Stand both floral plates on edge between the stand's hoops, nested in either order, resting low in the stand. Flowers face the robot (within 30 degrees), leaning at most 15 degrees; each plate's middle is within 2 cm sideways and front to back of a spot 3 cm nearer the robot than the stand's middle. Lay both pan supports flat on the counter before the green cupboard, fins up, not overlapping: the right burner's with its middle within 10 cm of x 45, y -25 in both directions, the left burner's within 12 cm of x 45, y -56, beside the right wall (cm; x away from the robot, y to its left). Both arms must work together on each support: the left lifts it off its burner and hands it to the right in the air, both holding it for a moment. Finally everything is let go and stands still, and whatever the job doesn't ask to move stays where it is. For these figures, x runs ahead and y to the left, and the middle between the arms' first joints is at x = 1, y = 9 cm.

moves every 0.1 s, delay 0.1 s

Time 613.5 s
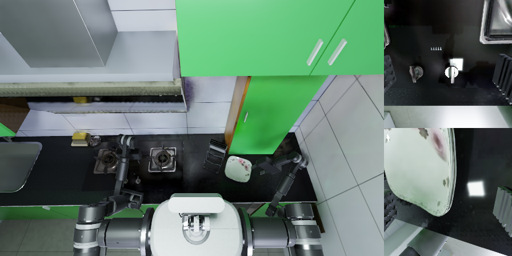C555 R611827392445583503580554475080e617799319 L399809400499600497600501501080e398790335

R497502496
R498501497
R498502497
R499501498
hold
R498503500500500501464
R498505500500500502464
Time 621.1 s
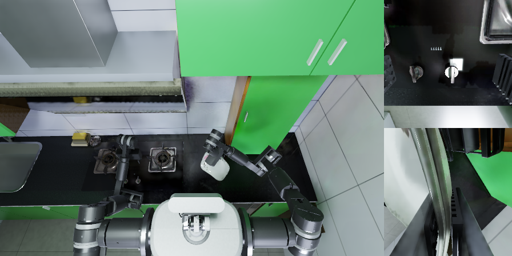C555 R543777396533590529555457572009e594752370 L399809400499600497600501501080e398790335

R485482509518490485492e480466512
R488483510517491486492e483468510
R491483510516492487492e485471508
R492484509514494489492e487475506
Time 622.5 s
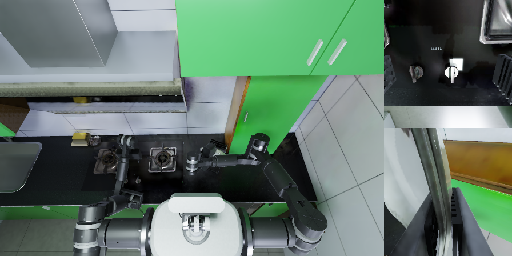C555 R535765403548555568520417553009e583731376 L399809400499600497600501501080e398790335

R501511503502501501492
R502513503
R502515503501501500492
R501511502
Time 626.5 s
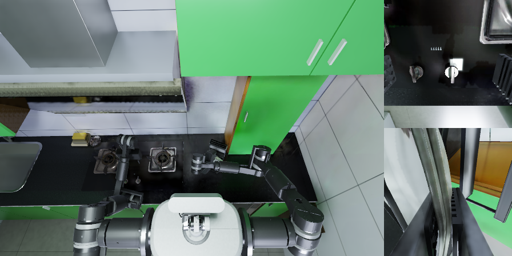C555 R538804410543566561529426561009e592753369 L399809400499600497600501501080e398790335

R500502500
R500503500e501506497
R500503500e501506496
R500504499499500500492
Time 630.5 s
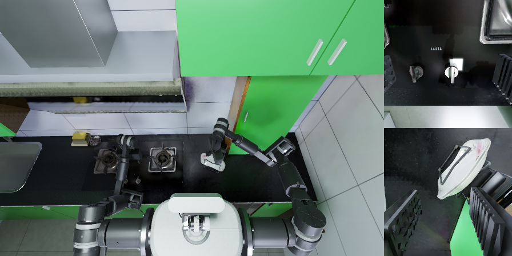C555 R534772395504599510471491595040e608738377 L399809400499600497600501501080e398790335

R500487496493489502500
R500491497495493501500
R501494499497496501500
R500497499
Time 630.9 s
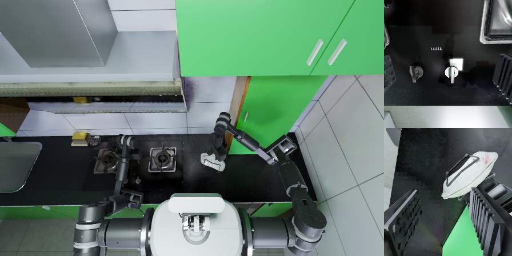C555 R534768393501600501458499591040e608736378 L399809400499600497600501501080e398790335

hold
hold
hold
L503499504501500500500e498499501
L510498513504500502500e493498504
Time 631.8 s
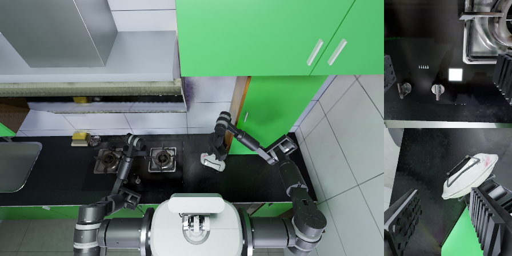C555 R534767393500600500457500590040e608735378 L411809410497600509600503503080e393788338

L552514512508502501500e476488513
L550521500505501500500e478487512
L545525490502501499500e480488510
L536526485e483490508
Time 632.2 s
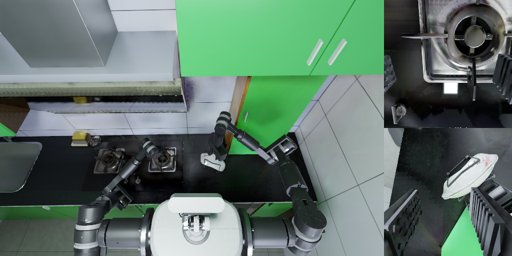C555 R534767393500600500457500590040e608735378 L433815414498598519600502503080e384783342

L524522484500501500500e487492506
L513514489e491495503
L504506495e496498501
hold
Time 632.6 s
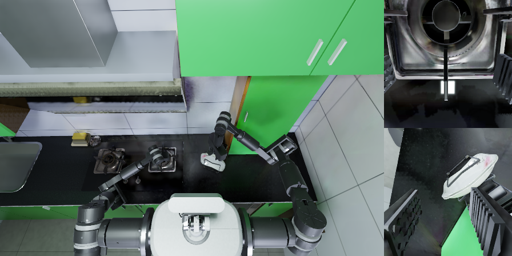C555 R534767393500600500457500590040e608735378 L442823409498598519600501502080e379780345

hold
hold
hold
L499502498498499499460
L500503495496499499460
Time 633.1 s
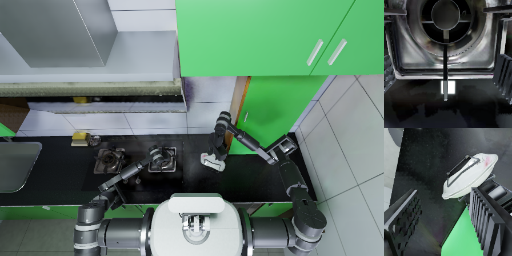C555 R534767393500600500457500590040e608735378 L443823408499598519600501502072e379780345

L500505491494499500472
L500507488492499500491e511506497
L501508488491499500495e512507496
L503505492495500499500
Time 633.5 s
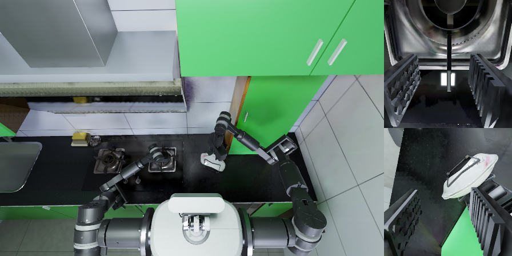C555 R534767393500600500457500590040e608735378 L442825405498600509600502503039e381781345

L501506495497500499500
L500511493496499500500
L500513493495499500500
L501508495496500500500
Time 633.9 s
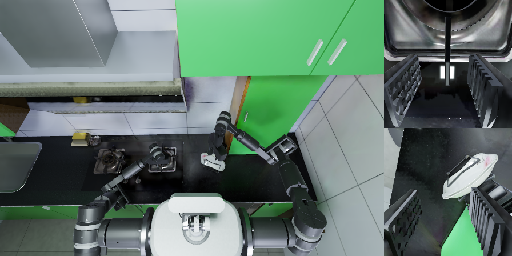C555 R534767393500600500457500590040e608735378 L442829402499600503600501504038e383782344

L500509498
L500512500
L500514499
L500511499
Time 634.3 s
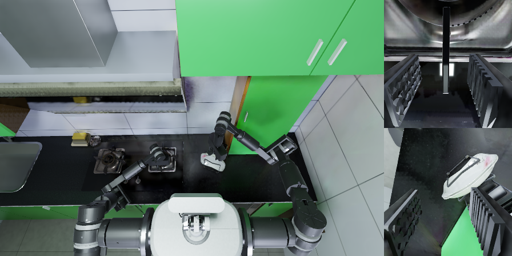C555 R534767393500600500457500590040e608735378 L442833401499600500600501504038e383783343

L500511499
L500513499
L500514499
L499511499
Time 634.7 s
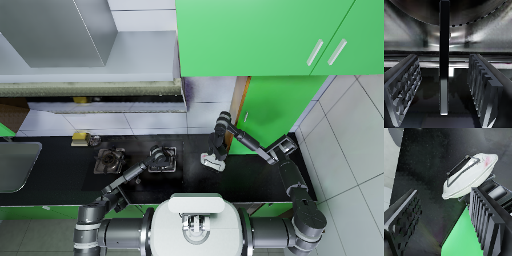C555 R534767393500600500457500590040e608735378 L442838401499600500600501504038e383784341

L499508499
L500504499500500500463e504504496
L500501500500500500463e504503497
L502501499500500500479
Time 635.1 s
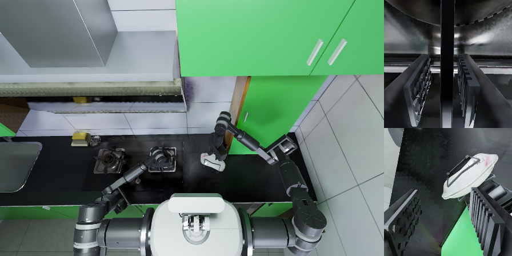C555 R534767393500600500457500590040e608735378 L442841401499600500600501504013e384785340

L501500500
hold
hold
L500498500
L499495500
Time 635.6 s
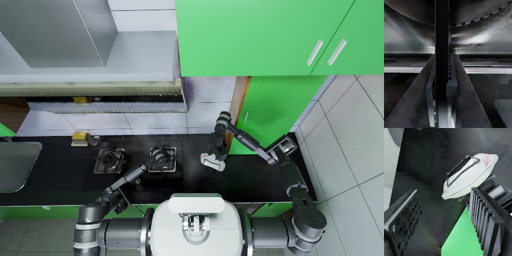C555 R534767393500600500457500590040e608735378 L442841401499600500600501504005e384785340

L500487500
L501481500
L504471500500502499496
L507464500500503499496
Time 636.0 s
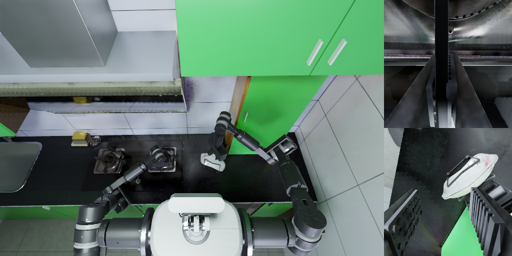C555 R534767393500600500457500590040e608735378 L442835400498600499600502504005e385784342

L512456499501506499496
L515452498502508499496
L520449498502510499496
L524449496502512499496
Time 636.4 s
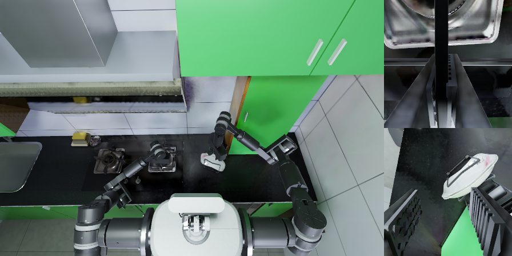C555 R534767393500600500457500590040e608735378 L446818399499600499600501495005e387780348

L525451496502512499496
L524454496502511499496
L520462497501510499496
L516470498501508499496e522491510
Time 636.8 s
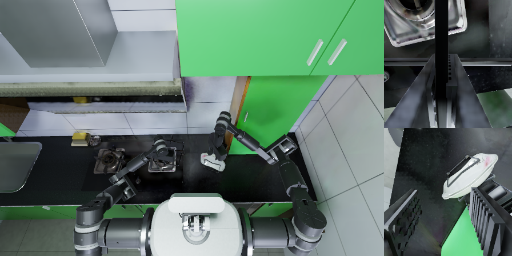C555 R534767393500600500457500590040e608735378 L455799396499600501598501479005e395774356

L511480499501505500496e518496505
L509487499501503499496
L504494500
L502498500
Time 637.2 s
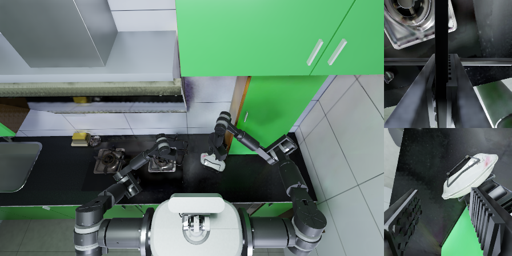C555 R534767393500600500457500590040e608735378 L459792396500600502596501473005e400771358

hold
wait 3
L509497496500505500496e506498502
L533493484499519500496e520493507
L558487469499535500496e537486511
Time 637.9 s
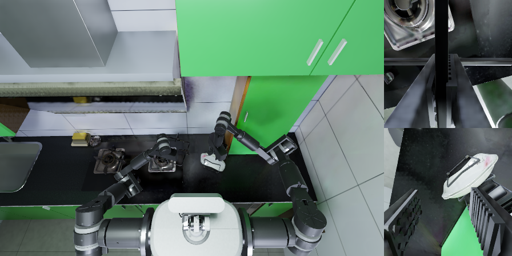C555 R534767393500600500457500590040e608735378 L463791394500600501594501466005e403770359

L570481458499545500496e548480513
L568479453500546500496e551477511
L555481457501539501496e544478508
L535487471501525501496e530484505
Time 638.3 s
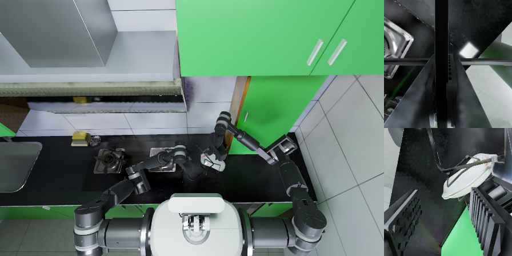C555 R534767393500600500457500590040e608735378 L488785377499600499556500417005e419763364

L515494488501509500496e513493502
L503498498
hold
hold
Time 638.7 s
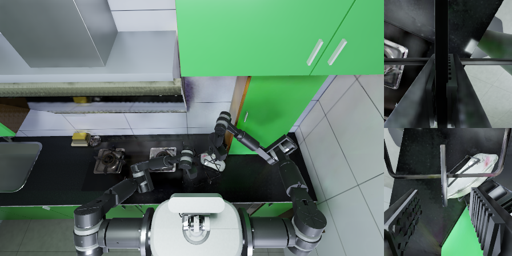C555 R534767393500600500457500590040e608735378 L494782372499600501543501410005e426760365

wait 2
L500498500
L500496500
L501491500
L501487500e511499498
L501491500e510501496
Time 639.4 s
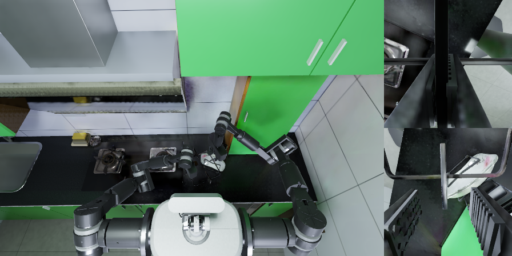C555 R534767393500600500457500590040e608735378 L494780373499600501543501410005e427759365

L502491499
L500489500
L500488500
L501489500
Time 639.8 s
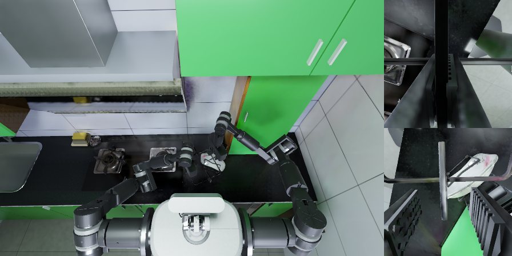C555 R534767393500600500457500590040e608735378 L494776372499600500543501410005e429758365

L501493500
L500494500
L500493500
L501492500
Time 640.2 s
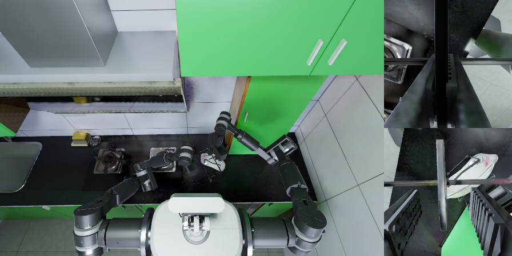C555 R534767393500600500457500590040e608735378 L494772372499600500543501410005e431757366

L500492501
L500493501
L500494500e498491506
L501495500e497491506
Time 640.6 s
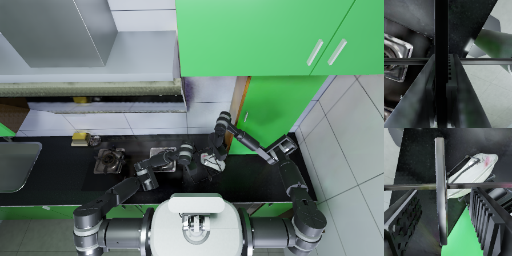C555 R534767393500600500457500590040e608735378 L494769372499600500543501410005e432755366

L499496502
L500497500
L500497500
L500496500
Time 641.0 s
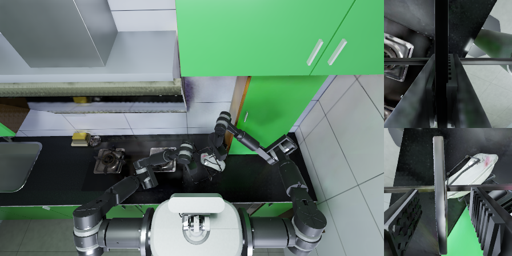C555 R534767393500600500457500590040e608735378 L494768372499600500543501410005e431753368

L500496500
L500497500e497492505
L500497500e496492506
L499497502
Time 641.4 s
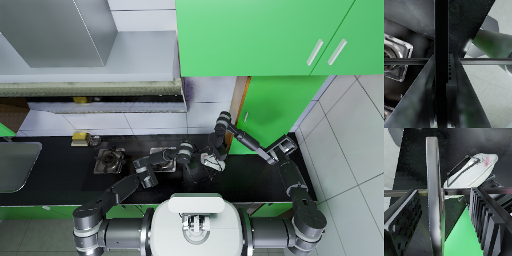C555 R534767393500600500457500590040e608735378 L495766372499600500543500410005e431751369

L500498501
L500498500
L500497500
L500497500
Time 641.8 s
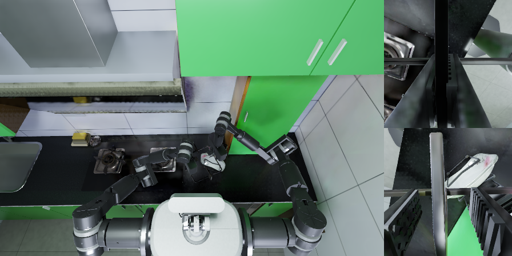C555 R534767393500600500457500590040e608735378 L494766372499600501543501410005e430750370

R500500500500500500490 L500498500
R500500500500500500490 L500498500e497493504
L500497500e497492505
L499497502
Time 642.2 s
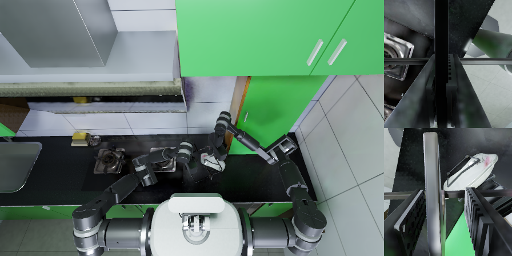C555 R534767393500600500457500590031e608735378 L494765372499600500543501410005e430749370

hold
R500500500500500500469
R500500500500500500469
R500500500500500500485
